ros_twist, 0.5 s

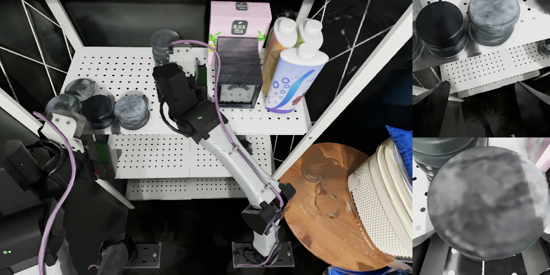R 436 40 391, 94 5 -33, 6 -100 1, 83. L 210 221 434, 90 -23 -38, -25 -97 0, 86. Camera -32 -14 926, 48 -2 -88, -1 -100 2

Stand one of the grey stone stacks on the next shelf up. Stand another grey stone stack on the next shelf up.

right_twist: {linear: {x: -0.004, y: -0.002, z: -0.028}, angular: {x: -0.06, y: 0.09, z: 0.02}}
right_gripper: {position: 0.068}
left_twist: {linear: {x: 0.000, y: 0.000, z: 0.001}, angular: {x: 0.00, y: 0.00, z: -0.01}}
left_gripper: {position: 0.087}
